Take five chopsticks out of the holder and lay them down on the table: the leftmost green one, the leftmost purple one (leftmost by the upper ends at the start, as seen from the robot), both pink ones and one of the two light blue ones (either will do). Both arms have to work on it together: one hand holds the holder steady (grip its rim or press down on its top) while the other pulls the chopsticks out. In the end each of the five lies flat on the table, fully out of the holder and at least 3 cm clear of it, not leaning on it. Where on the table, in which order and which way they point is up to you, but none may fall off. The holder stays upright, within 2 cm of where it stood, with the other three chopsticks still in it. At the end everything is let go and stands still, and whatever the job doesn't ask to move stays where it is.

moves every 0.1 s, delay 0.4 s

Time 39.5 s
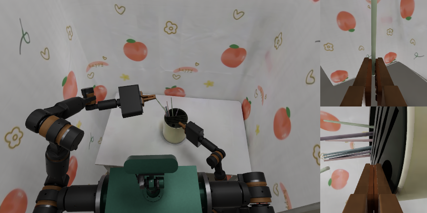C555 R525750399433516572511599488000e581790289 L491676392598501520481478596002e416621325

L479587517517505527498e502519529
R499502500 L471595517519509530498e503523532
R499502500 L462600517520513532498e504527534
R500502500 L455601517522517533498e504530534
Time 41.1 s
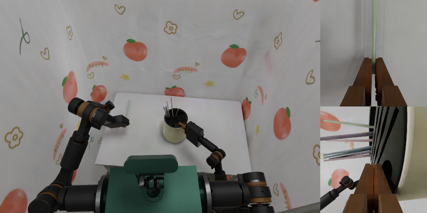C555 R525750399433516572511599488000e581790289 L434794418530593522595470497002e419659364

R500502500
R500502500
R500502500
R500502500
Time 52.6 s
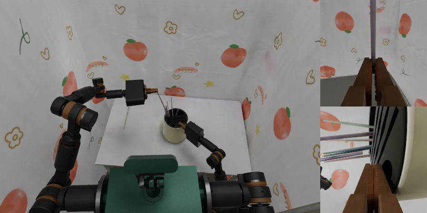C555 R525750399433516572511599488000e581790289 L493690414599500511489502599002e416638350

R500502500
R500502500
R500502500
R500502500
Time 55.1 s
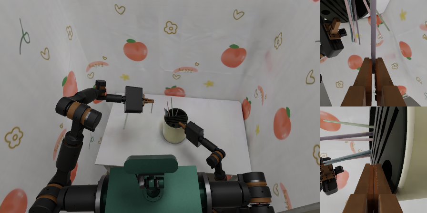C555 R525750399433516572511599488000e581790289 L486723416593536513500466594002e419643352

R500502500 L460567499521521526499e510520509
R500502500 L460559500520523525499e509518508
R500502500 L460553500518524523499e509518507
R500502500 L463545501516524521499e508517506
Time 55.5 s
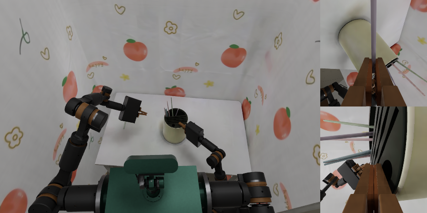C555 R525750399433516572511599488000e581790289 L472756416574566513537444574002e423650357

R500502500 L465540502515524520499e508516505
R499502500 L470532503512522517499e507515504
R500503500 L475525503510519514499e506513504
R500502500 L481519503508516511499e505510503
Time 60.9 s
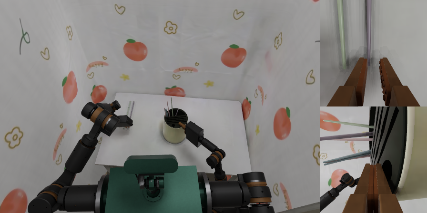C555 R525750399433516572511599488000e581790289 L439796418528594518596474492011e430665362

L537488490484483484500e494503505
L543483491481482481500e493504506
L545477492480481480500e492505506
L548470492477481479500e492504506
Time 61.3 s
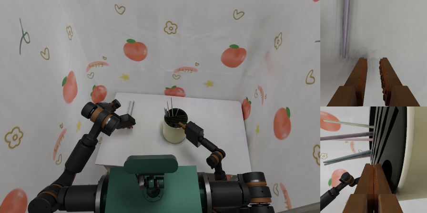C555 R525750399433516572511599488000e581790289 L447794416537592513592461509011e430665363

L548463494475483478500e491505506
L545458495475485477500e491506507
L541453498474486477500e491506506
L536449499473489478500e492506506
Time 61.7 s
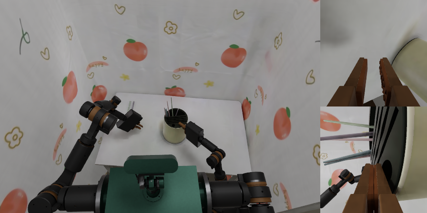C555 R525750399433516572511599488000e581790289 L467786412562579502569445548011e427667365

L530446500474492479500e492505506
L523447501476494481500e492504505
L517448502478496482500e492504505
L511453502481499484500e493505504
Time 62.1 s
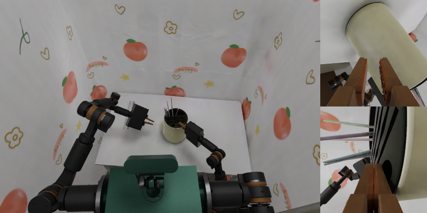C555 R525750399433516572511599488000e581790289 L487766410586551493535453581011e423669367

L506460501484500486500e494505504
L503468502488500489500e495503503
L501476502491501492500e497502502
L501486501495501496500e498502501
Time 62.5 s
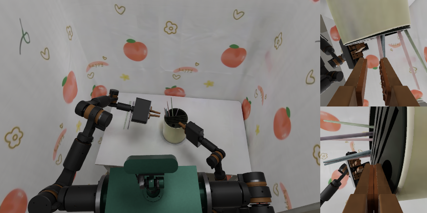C555 R525750399433516572511599488000e581790289 L496743411597519488517477596011e420671369

L500496500e499500500
hold
hold
hold
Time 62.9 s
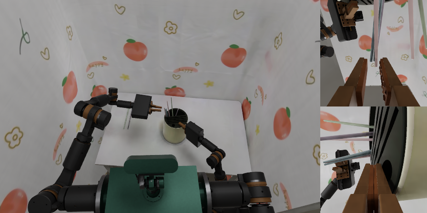C555 R525750399433516572511599488000e581790289 L498730411599502485515491598011e418672370

R500502500
hold
R500502500
R500502500
R500502500
R500502500
R500502500
R500502500
R500502500
R500502500
R500502500 L506499500
R499502500 L512498499
R500503500 L514499499
R500503500 L513499499
L507499499500500500489
L502500500500500500489
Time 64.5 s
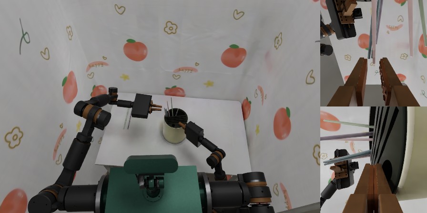C555 R525750399433516572511599488000e581790289 L499729412599501485515492599011e418673370

hold
hold
hold
hold
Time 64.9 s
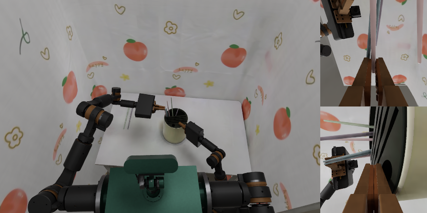C555 R525750399433516572511599488000e581790289 L503729411599501485515492599003e420673370

L499494499
L499488499
L499485500
L498485499
L498486499
L499486500
L499486499
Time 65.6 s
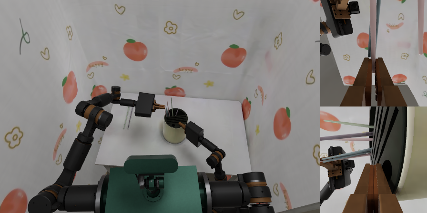C555 R525750399433516572511599488000e581790289 L503726412599501485515492599002e420671369

L498486499
L498486499
L499486499
L499486500
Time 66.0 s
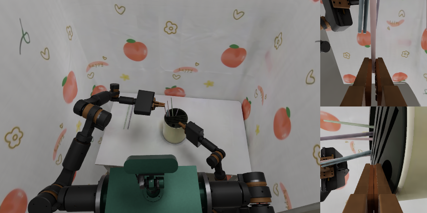C555 R525750399433516572511599488000e581790289 L503720411599501485515492599002e420666367

L498486499
L498486499
L499485499
L499485499
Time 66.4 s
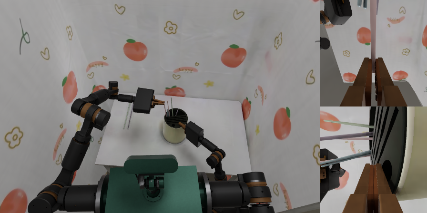C555 R525750399433516572511599488000e581790289 L502714410599501485515492599002e420662365

L498485500
L498486500
L499486499
L499486499
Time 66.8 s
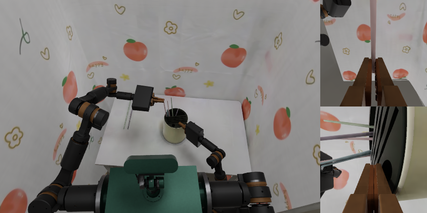C555 R525750399433516572511599488000e581790289 L501708410599501485515492599002e420658363

L498486499
L498485499
R500502499 L499485499
L499486499
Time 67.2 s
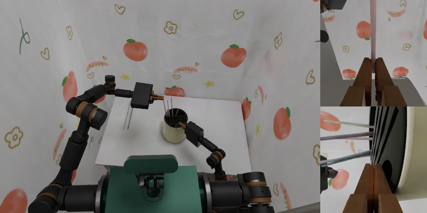C555 R525750399433516572511599488000e581790289 L501702410599501485515492599002e419654361

R500502500 L498486499
R500502500 L498485499
R500502500 L499486500
R500502500 L499486500
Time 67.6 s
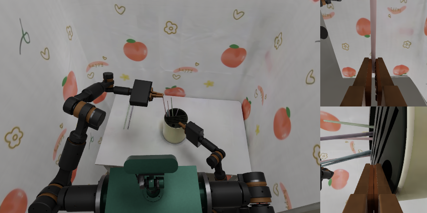C555 R525750399433516572511599488000e581790289 L500696409599501485515492599002e419650359

R500502500 L498486499
R500502500 L499491499
R500502500 L500498500
R500502500
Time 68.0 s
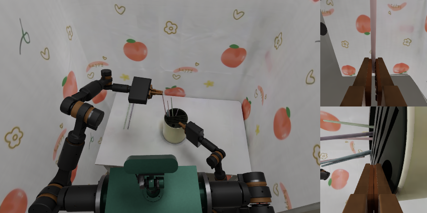C555 R525750399433516572511599488000e581790289 L500690409599501485515492599002e418647357

R500502500
R500503500
R499502500
hold
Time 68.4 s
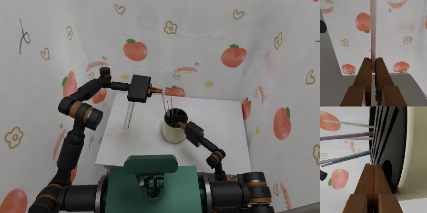C555 R525750399433516572511599488000e581790289 L499687409599501485515492599002e418646355

R500502500
R500502500
R500502500
R500502500
R500502500
R500502500
R500503500 L500504500e500501500
R500502500 L500515502503499503498e502502501
L499530505508498507498e504504502
R500502500 L498544505511499510498e506507503
R500502500 L495557506514500514498e509510504
R500502500 L491567507517500516498e511512504
R500502499 L486575506520502518498e511513504
R500502500 L480580504522505520498e512515505
R500502500 L474581504523508521498e513517505
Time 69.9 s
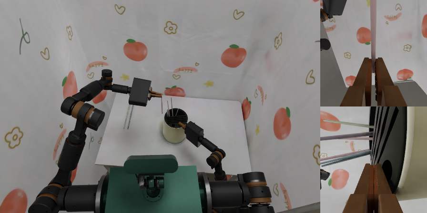C555 R525750399433516572511599488000e581790289 L498701411598514488515480597002e420648357

R500503500 L468581503523512522498e514518505
R500502500 L463579503524515523498e514519504
R500502500 L459574503524517522498e514518503
R500502500 L456566502522520522498e514518502
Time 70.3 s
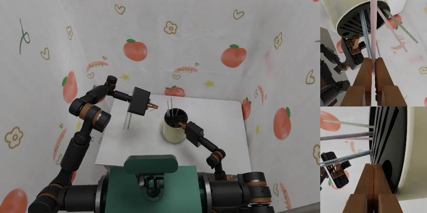C555 R525750399433516572511599488000e581790289 L491734414589545493529457585002e425654358

R500502500 L455559502520521521498e513517501
R499502500 L458551503518522519498e512517501
R500502500 L460543503516522518498e511516500
R500502500 L464535503514521516498e510514500
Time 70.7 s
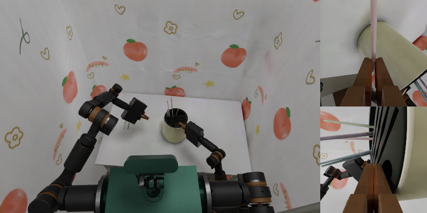C555 R525750399433516572511599488000e581790289 L474767415566575497564447555002e430661360

R500502500 L471527502510519513498e508512500
R500502500 L477520503508516511498e507510500
R500502500 L484514503506511508498e505507499
R500503500 L491508501503506504498e503504500
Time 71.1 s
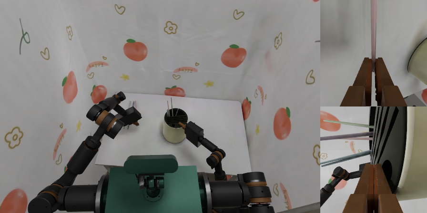C555 R525750399433516572511599488000e581790289 L456788417541591502590460516002e435668361

R500502500 L497503500e501502500
L499500500
R500502500
R500502500
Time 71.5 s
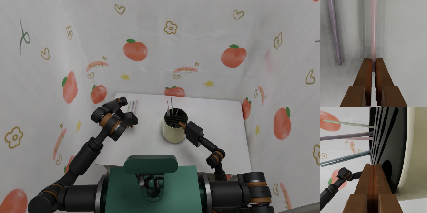C555 R525750399433516572511599488000e581790289 L447795418527596505596473493002e438671360

R500502499
R500502500
R500502500
R500502500
R499503500
R499502500
R500502500
R500502500
R500502500
R500502500
R500502500 L500502500
R500502500 L500504499
R500502500 L500504499
R500502500 L500504500
R500502500 L500504500
R500502499 L500503500
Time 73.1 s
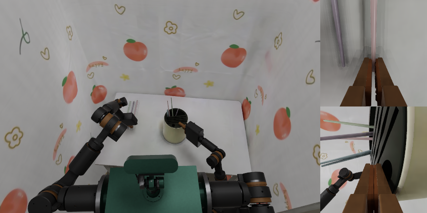C555 R525750399433516572511599488000e581790289 L446796418526596505596474491002e438672361

R500502500 L500501500500500500514
R500503500 L500500500500500500509
R500502500
hold
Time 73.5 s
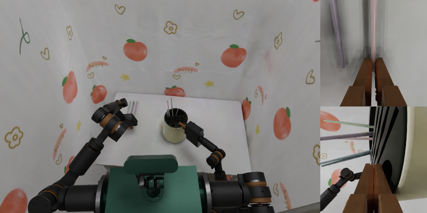C555 R525750399433516572511599488000e581790289 L446798417526596505596474491002e438673361

R499502500
R499502500
R500502500
R500502500 L500494500
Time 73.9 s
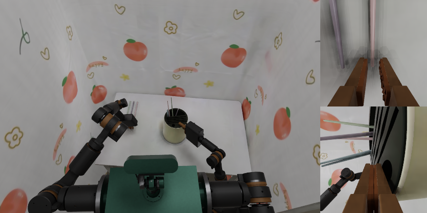C555 R525750399433516572511599488000e581790289 L446799417526596504596474491011e438673361

R500502500 L500489500
R500502500 L500492501
R500502500 L500498501
R500503500
R500502500
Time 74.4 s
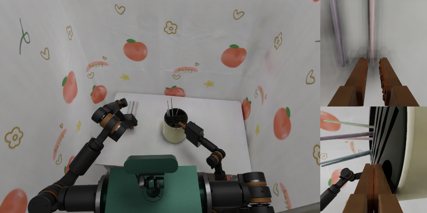C555 R525750399433516572511599488000e581790289 L446797417526596504596474491011e438673361

R500502499
R500502500
R500502500
R500502500
R500502500
R500502500
R500502500
R500502500
R500502500
R500502500 L503499498499498499500e499500501
R500502500 L511498494496493495500e497499501
R500502500 L521496490492486490500e495499503
R500502500 L531493487488480487500e493498504
R500502500 L539488485484476484500e492497504
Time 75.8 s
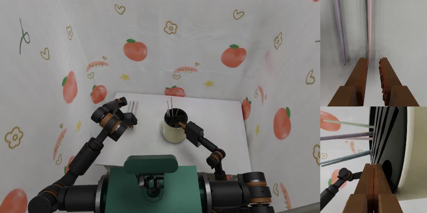C555 R525750399433516572511599488000e581790289 L446796418526596505596474492011e438671360

R500502500 L546480485481473480500e490497505
R500502500 L551471488478470477500e488495505
R500502500 L554463493475470475500e487495506
R500502500 L554454498472471474500e487496506
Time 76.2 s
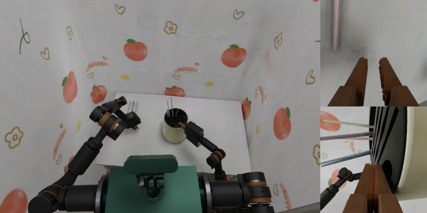C555 R525750399433516572511599488000e581790289 L457793413541591500589460520011e436671361

R500502500 L550447504471472474500e487495505
R500502500 L544441509471474473500e487495505
R500502500 L536438514471478472500e487496505
R500502500 L527438518472481473500e487498505
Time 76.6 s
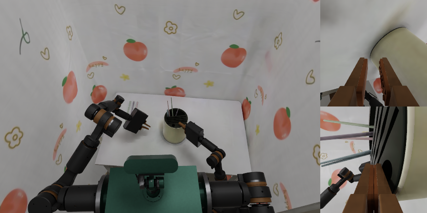C555 R525750399433516572511599488000e581790289 L480780409573569497550450570011e431669364

R500502500 L519443519475485476500e489497504
R500502500 L512448519479488478500e491497503
R500502500 L506457517483491481500e492498503
R500502500 L502469513488494486500e494498502
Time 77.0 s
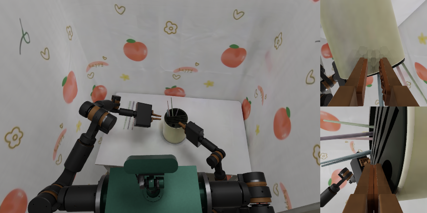C555 R525750399433516572511599488000e581790289 L498754414594532506501477597011e426667365

R500502499 L501483507494496493500e496498501
R500502500 L501494502498499498500e498498500
R499502500
R499502500
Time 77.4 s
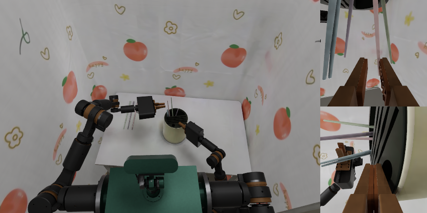C555 R525750399433516572511599488000e581790289 L503733421598504517482509598011e422666367

R500502500
R500502500
R500502500
R500503500
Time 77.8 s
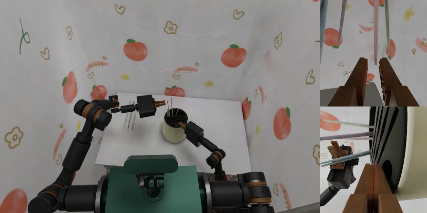C555 R525750399433516572511599488000e581790289 L503730422598501519481514597011e421666367

R500503500
R500502500
hold
R500502500
R500503499
R500502499
R500502500
R500502500
R499502500
R500502500 L505499502
R500502500 L511499503
R500502500 L514499503
R500502500 L514499503
R500502500 L508499502501500500500
R500502500 L502500500501500500489
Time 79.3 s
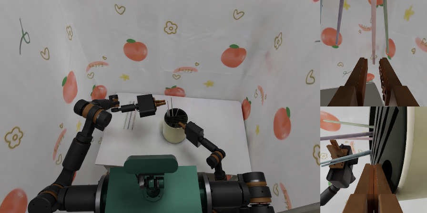C555 R525750399433516572511599488000e581790289 L504729423598501520480514597011e421666367

R500502500 L500500500500500500489
R500502500
R500502500
R500502500
